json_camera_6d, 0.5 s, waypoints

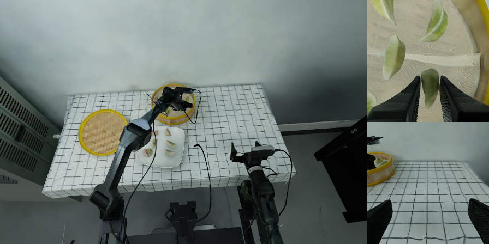R 269 101 837, -5 -65 76, 100 -6 1, 99. L -7 -78 1090, 21 22 95, 97 10 -24, 23. Camera 916, -2 -55 -83
{"right": {"position": [0.269, 0.101, 0.837], "rotation": [-0.044, -0.754, -0.655, 0.998, -0.064, 0.006], "gripper": 0.099}, "left": {"position": [-0.007, -0.078, 1.090], "rotation": [0.150, -0.970, 0.193, 0.967, 0.102, -0.235], "gripper": 0.023}}

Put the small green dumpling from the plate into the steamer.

{"right": {"position": [0.269, 0.101, 0.837], "rotation": [-0.045, -0.754, -0.655, 0.998, -0.064, 0.006], "gripper": 0.099}, "left": {"position": [-0.006, -0.086, 1.084], "rotation": [0.119, -0.978, 0.172, 0.967, 0.075, -0.243], "gripper": 0.029}}
